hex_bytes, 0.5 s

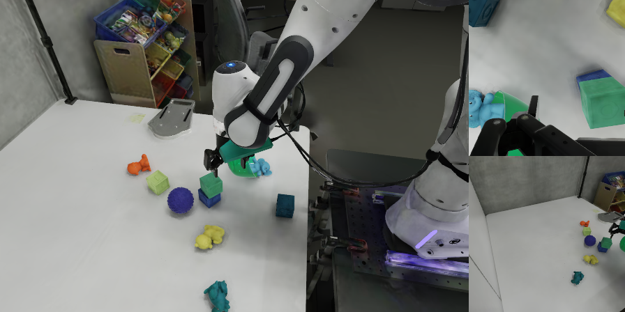R -15 657 611, -1 100 -1, -91 -2 -42, 88. Camera 813, 0 70 72, 100 0 0

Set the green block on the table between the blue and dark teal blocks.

6EB9507B77FF7FE685000
